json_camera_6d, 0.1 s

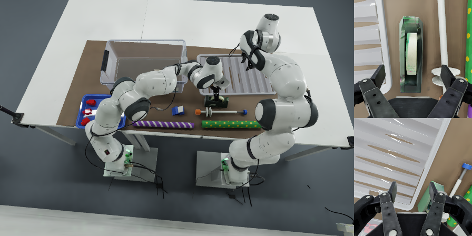R 440 -337 1154, -2 39 92, 34 87 -36, 59. L 267 -154 1206, 25 40 88, -5 91 -40, 87. Camera 1171, 1 -39 -92
{"right": {"position": [0.440, -0.337, 1.154], "rotation": [0.941, -0.303, 0.151, 0.338, 0.868, -0.364], "gripper": 0.059}, "left": {"position": [0.267, -0.154, 1.206], "rotation": [0.967, -0.052, -0.249, -0.054, 0.914, -0.402], "gripper": 0.087}}

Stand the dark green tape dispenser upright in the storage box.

{"right": {"position": [0.440, -0.337, 1.154], "rotation": [0.941, -0.302, 0.151, 0.337, 0.868, -0.365], "gripper": 0.059}, "left": {"position": [0.269, -0.156, 1.213], "rotation": [0.969, -0.040, -0.245, -0.063, 0.915, -0.399], "gripper": 0.088}}
